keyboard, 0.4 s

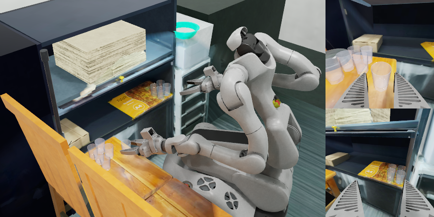R 127 1089 1799, -86 38 33, 36 1 93, 119. L -179 1213 1426, -78 43 45, 50 -1 87, 73. Camera 1256, 0 56 83, 100 0 0

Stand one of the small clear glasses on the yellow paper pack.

R> x1 L> a1 r1 x14
